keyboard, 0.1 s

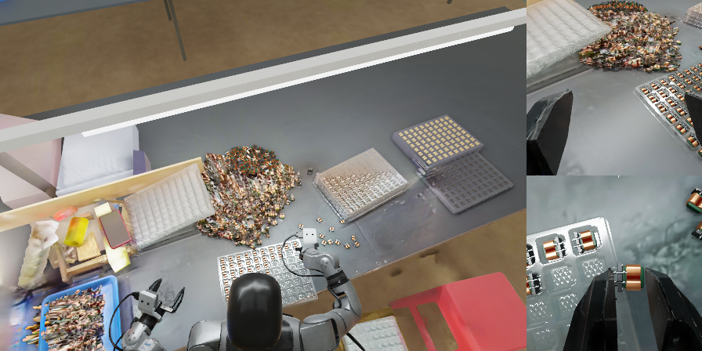R 155 1081 411, 0 85 53, 100 0 -1, 20. L -298 952 243, 34 25 91, 94 -9 -33, 80. Camera 1133, -1 82 57, 100 1 0

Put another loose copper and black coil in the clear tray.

R> a6 f2 q1 x20
